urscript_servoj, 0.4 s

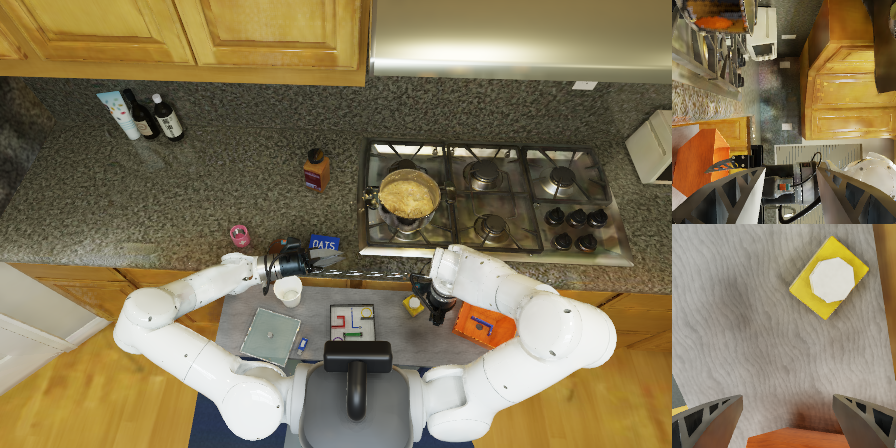R joints 76 -64 -87 -129 82 32 36, 280 -250 47, -3 -7 -100, 96 -29 -1, 48. L joints -32 -31 70 -104 -148 31 -60, 391 35 180, 18 -98 7, -5 6 100, 29. Camera -99 27 1172, 51 2 -86, 2 -100 -1
servoj([1.3179, -1.1113, -1.5167, -2.2564, 1.4397, 0.5659, 0.6218]) # right
rq_move(108) # right
servoj([-0.5532, -0.5393, 1.2190, -1.8165, -2.5899, 0.5329, -1.0553]) # left
rq_move(165) # left

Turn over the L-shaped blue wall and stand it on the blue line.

servoj([1.3998, -1.0868, -1.6833, -2.2022, 1.3304, 0.5070, 0.7249]) # right
rq_move(107) # right
rq_move(164) # left
